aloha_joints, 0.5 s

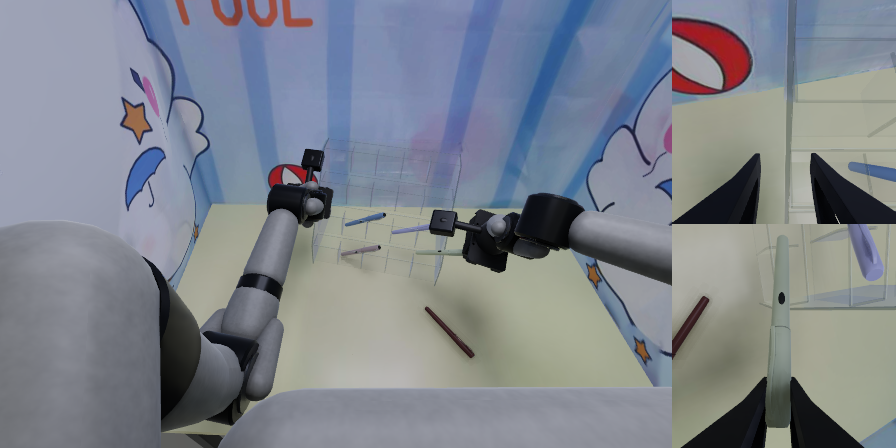R joints -30 62 -51 -124 2 55 -26, 485 -210 182, 39 6 -92, 88 -33 35, 13. L joints -7 1 -9 -92 2 48 -3, 666 102 165, 75 -17 -63, -22 -98 0, 32. Torso joints 720. Base. Camera 64 59 701, 70 0 -72, 0 -100 0
[-0.126, 0.010, -0.164, -1.610, 0.033, 0.833, -0.052, 0.35, -0.519, 1.091, -0.893, -2.163, 0.036, 0.963, -0.462, 0.14, 0.720, 0.000, 0.000, 0.000]

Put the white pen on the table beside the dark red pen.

[-0.040, 0.082, -0.165, -1.862, 0.071, 0.933, -0.037, 0.45, -0.175, 1.538, -0.731, -2.290, 0.575, 0.464, -0.018, 0.00, 0.720, 0.000, 0.000, -0.001]
